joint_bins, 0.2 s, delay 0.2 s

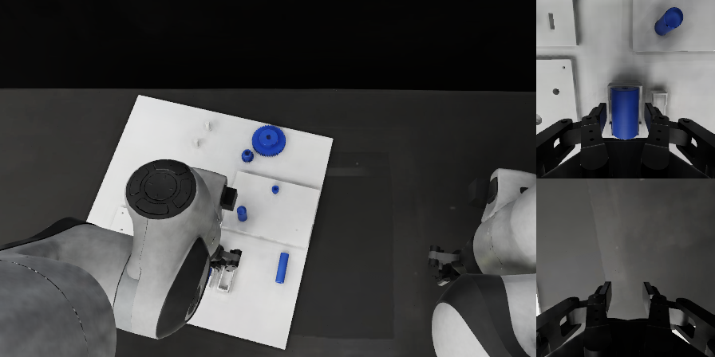R joints 7 -21 -11 -163 -7 142 -28, 357 -264 158, 0 0 -100, -24 -97 0, 36. L joints -31 12 10 -149 -6 161 -45, 415 102 43, 1 0 -100, -26 -96 0, 43. Camera 236 -2 822, 38 -1 -93, -1 -100 0

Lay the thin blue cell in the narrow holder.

128 128 128 128 128 128 128 108 123 125 122 134 132 119 111 130
